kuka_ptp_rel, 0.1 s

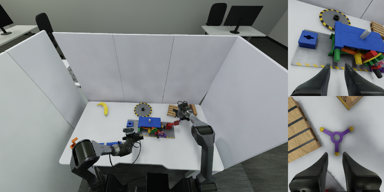R joints 11 129 -98 -15 54 58, 482 -269 61, 21 -16 -96, -64 -76 -1, 26. L joints -52 92 -30 -65 -33 17, 295 99 110, 76 -20 -62, -2 -96 28, 26. Camera -95 19 944, 68 4 -73, 5 -100 0

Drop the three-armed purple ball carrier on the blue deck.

R: PTP_REL {A1 -0.09, A2 0.54, A3 0.37, A4 -0.19, A5 -0.66, A6 0.21}
R: GRIP(25.2)
L: GRIP(25.6)
